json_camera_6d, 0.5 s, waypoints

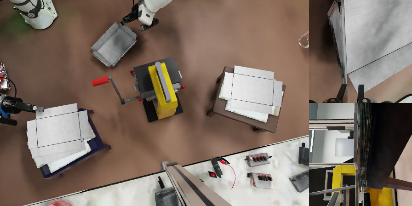R -502 31 916, 99 15 -2, -1 21 98, 31. L -162 -434 1097, -67 11 73, -57 55 -61, 16. Camera 1078, 0 -21 -98
{"right": {"position": [-0.502, 0.031, 0.916], "rotation": [-0.155, 0.966, -0.207, -0.012, 0.207, 0.978], "gripper": 0.031}, "left": {"position": [-0.162, -0.434, 1.097], "rotation": [0.472, 0.828, 0.302, -0.574, 0.549, -0.607], "gripper": 0.016}}

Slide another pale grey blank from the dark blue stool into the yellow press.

{"right": {"position": [-0.501, 0.037, 0.922], "rotation": [-0.158, 0.967, -0.202, -0.001, 0.205, 0.979], "gripper": 0.031}, "left": {"position": [-0.063, -0.428, 1.034], "rotation": [0.450, 0.875, 0.180, -0.449, 0.396, -0.801], "gripper": 0.070}}
